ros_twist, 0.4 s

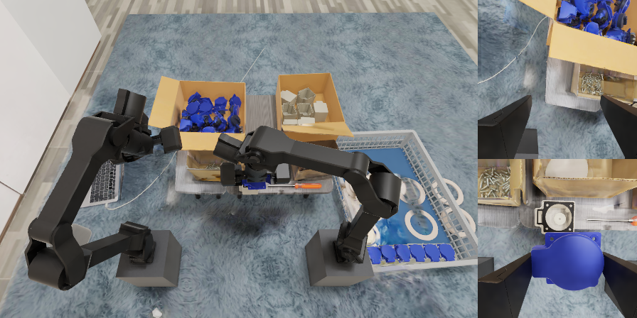R 171 -28 148, 25 0 -97, 4 -100 1, 59. L 227 246 228, 47 -13 -87, 12 -97 21, 69. Camera -197 15 822, 55 0 -84, 0 -100 0

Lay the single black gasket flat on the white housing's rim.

right_twist: {linear: {x: 0.000, y: 0.014, z: -0.016}, angular: {x: 0.00, y: 0.00, z: 0.00}}
right_gripper: {position: 0.048}
left_twist: {linear: {x: 0.000, y: 0.000, z: 0.000}, angular: {x: 0.00, y: 0.00, z: 0.00}}
left_gripper: {position: 0.068}
